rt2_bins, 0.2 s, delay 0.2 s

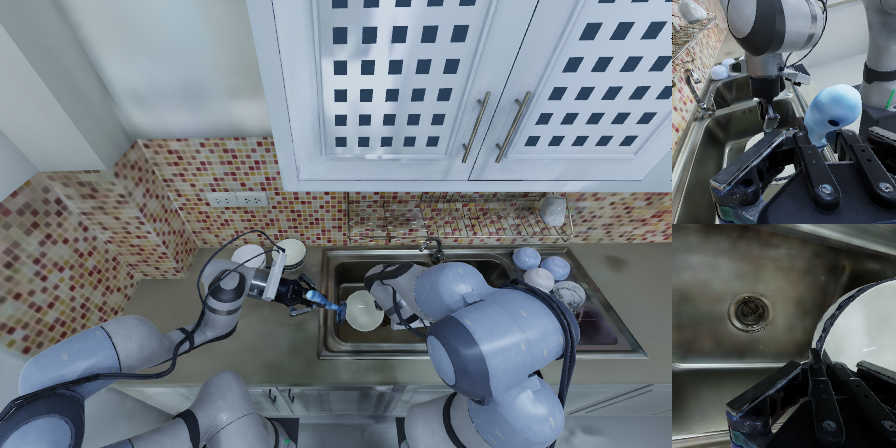R 413 -145 74, 24 29 -93, -22 95 24, 5. L 329 72 285, -10 -93 -35, -97 17 -17, 25. Camera -103 11 1077, 69 1 -72, 0 -100 -2

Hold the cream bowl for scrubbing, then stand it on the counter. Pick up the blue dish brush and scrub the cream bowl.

0 127 143 136 126 129 139 255 121 140 135 129 127 129 255
